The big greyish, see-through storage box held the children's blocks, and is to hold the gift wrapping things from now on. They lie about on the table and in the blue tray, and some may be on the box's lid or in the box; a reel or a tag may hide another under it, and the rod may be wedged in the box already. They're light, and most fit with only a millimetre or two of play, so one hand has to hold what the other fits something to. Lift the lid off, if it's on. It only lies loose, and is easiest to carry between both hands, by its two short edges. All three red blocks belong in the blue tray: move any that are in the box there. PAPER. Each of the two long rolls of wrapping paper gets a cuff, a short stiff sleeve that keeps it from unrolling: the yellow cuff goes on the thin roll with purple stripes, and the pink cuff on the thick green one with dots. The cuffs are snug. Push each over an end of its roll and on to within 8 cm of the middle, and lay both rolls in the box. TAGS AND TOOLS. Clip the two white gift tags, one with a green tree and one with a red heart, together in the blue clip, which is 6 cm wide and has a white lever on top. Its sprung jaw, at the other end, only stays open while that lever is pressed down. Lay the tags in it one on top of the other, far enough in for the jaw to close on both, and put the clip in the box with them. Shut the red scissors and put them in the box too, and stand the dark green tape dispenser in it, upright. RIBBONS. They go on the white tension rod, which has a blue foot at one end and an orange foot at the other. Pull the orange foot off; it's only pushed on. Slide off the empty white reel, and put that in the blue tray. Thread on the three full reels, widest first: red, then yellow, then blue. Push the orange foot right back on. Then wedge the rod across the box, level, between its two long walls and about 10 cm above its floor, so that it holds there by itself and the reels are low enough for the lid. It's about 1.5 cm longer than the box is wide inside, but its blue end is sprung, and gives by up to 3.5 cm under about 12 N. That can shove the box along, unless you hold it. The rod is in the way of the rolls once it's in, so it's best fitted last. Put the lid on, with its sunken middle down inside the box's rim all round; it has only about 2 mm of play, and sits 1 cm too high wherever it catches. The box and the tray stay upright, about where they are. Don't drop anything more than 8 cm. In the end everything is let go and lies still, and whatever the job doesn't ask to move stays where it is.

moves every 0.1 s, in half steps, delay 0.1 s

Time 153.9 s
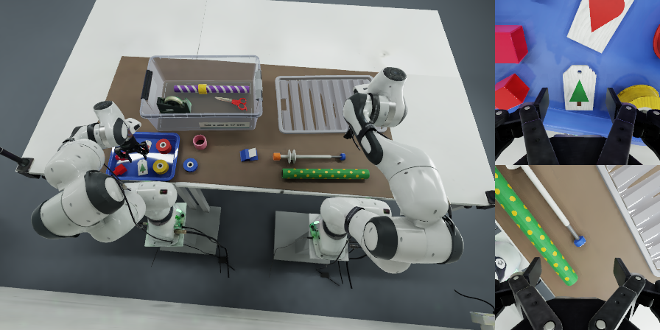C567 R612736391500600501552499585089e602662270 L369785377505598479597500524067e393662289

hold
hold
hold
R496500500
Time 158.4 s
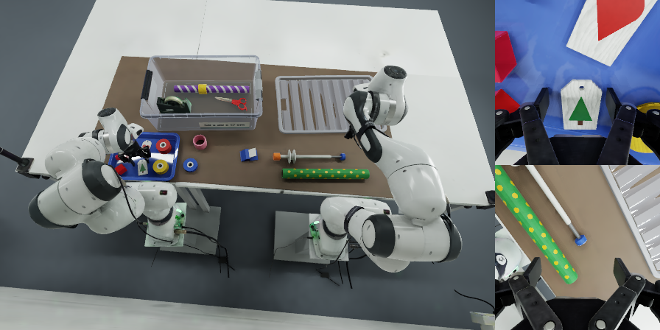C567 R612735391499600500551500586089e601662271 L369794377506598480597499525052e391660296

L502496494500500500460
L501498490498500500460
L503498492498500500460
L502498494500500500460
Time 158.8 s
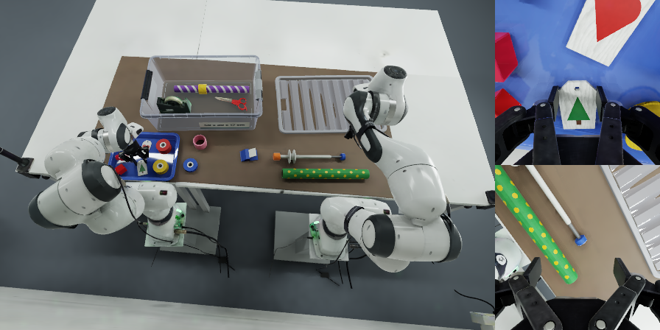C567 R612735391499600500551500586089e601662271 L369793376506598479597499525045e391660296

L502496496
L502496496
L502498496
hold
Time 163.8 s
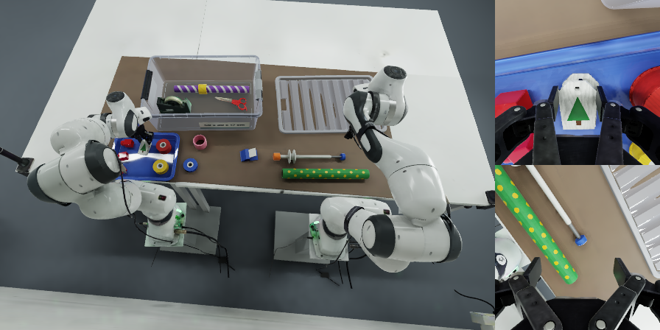C567 R612735391499600500551500586089e601662270 L370790405498600496598501480045e388657310

L502498496502500500516
L502498496502500500516
L502498498502500500513
hold
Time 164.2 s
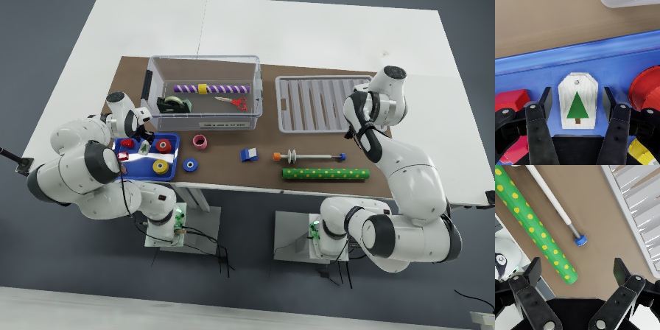C567 R612735391499600500551500586089e601662270 L371790404499600496598500480061e388658310

hold
hold
hold
hold
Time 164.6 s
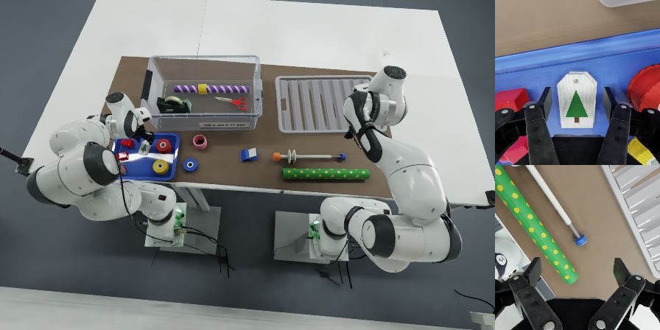C567 R612735391499600500551500586089e601662270 L371789404499600497598500481061e388658309

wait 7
L496504494500502500507
L495504488500502500507
L495504486500502500507
L493504482
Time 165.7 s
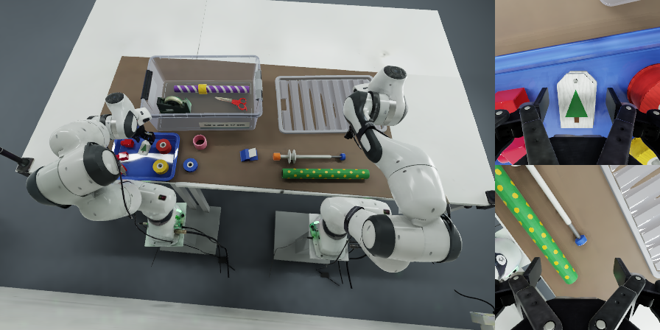C567 R612735391499600500551500586089e601662270 L371790403499600497598500481068e388658308

L493502480
L495500482
L495498482
L495498480504502500500
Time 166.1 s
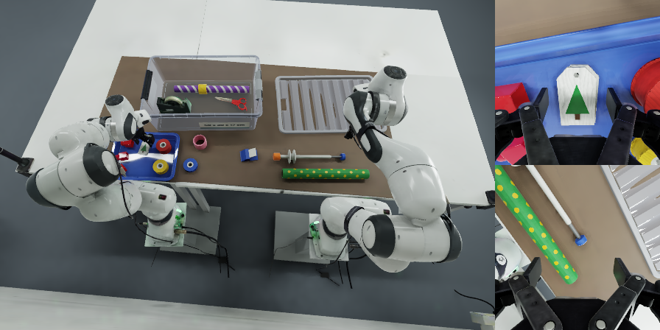C567 R612735391499600500551500586089e601662270 L370791401499600497598500481068e388658307

L495498482
L495500480
L495500480504502498500
L495500482
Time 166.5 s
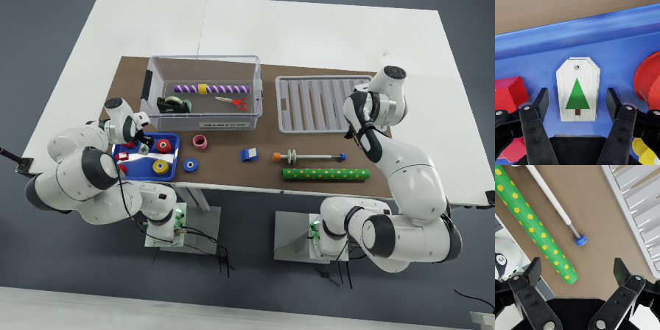C567 R612735391499600500551500586089e601662270 L370792399499600497598500481068e388658305

L495500482
L495500480
L495498482
L495498480504500498500
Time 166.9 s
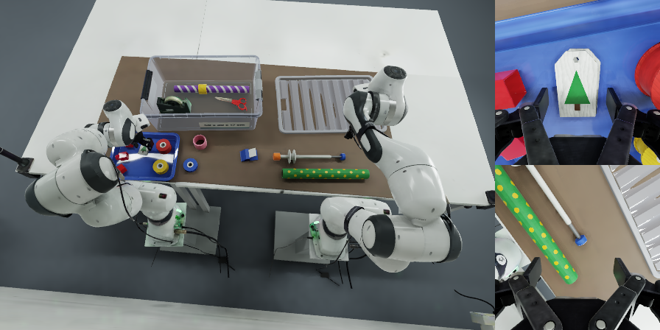C567 R612735391499600500551500586089e601662270 L369792396500600498598500480068e388659302

L493500480
L493500482
L495504484
L495508488
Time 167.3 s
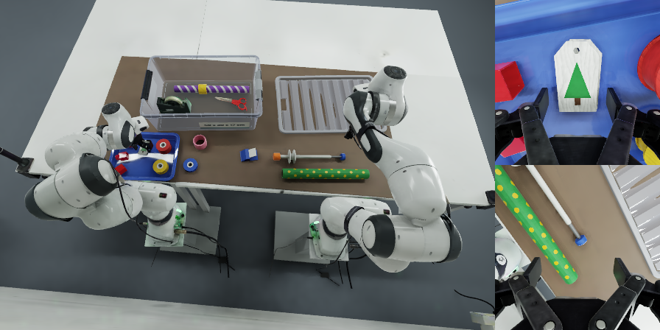C567 R612735391499600500551500586089e601662270 L369793394500600499598500481068e388659300

L495508492
L496510494
L494512496e488502499
L494514496e486502503
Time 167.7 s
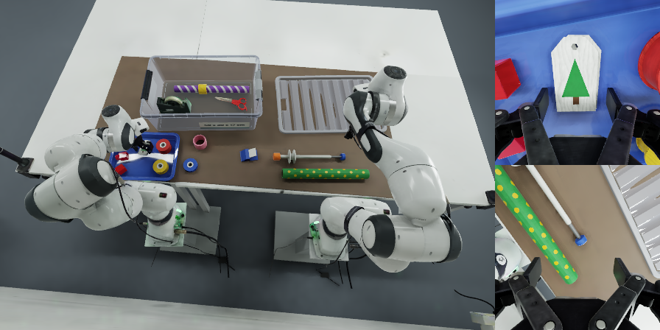C567 R612735391499600500551500586089e601662270 L369794393500600500598500481068e387659300

L496514498
L500514500
L500514502
L500500500
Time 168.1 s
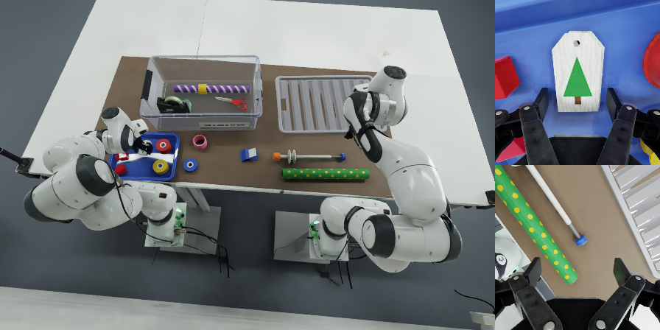C567 R612735391499600500551500586089e601662270 L368795393501600500598499481068e387660299

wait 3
L500494500
L500488500
L500488500500500500460
L500488500500500500460
L500490498500500500460
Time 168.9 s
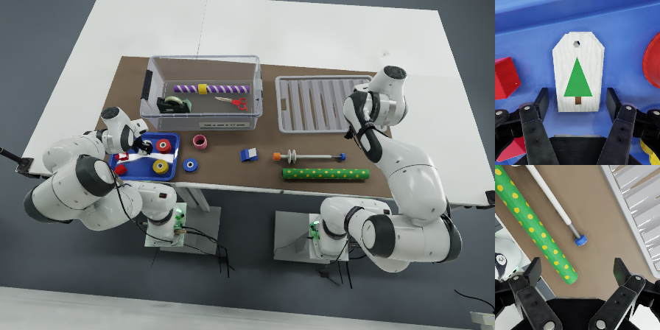C567 R612735391499600500551500586089e601662270 L369794393501600501598499480053e386660299

L498492494498498500460
L497494492496498500460
L498494494498498500460
L498494494498498500460
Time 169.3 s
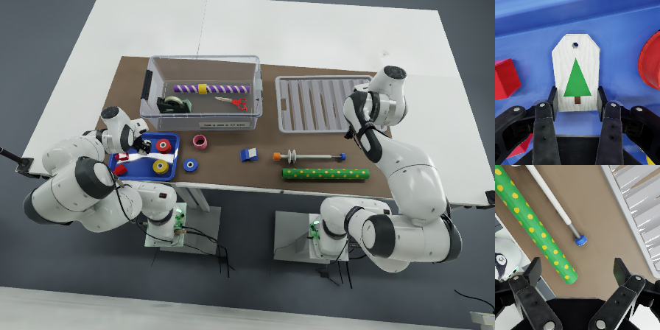C567 R612735391499600500551500586089e601662270 L369794394501600501598499480045e386660298

L498494494
L498494494
L498494494
L498494494
L498494494
L498496498
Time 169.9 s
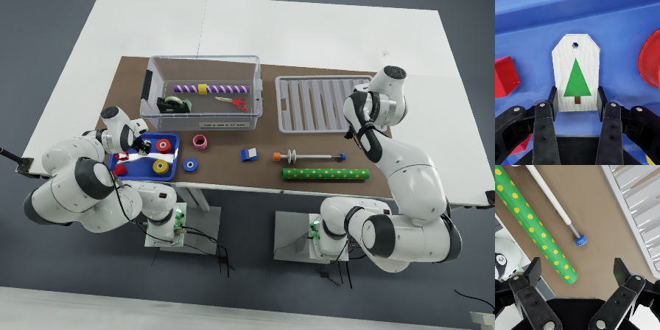C567 R612735391499600500551500586089e601662270 L369793393501600501598499480045e386660297

L498498500
hold
hold
hold
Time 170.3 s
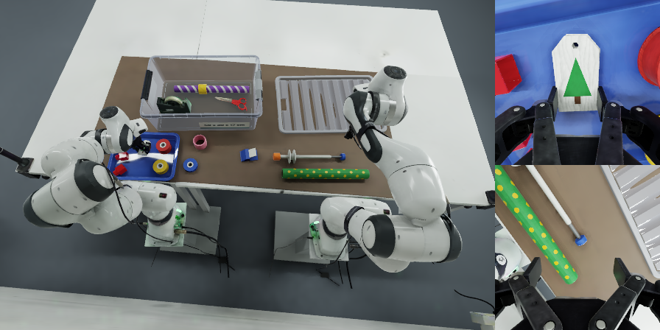C567 R612735391499600500551500586089e601662270 L369793393501600501598499481045e386660296

L500502500498500500514
L500502500498500500511
L500502500498502500511
L498500502500502500508
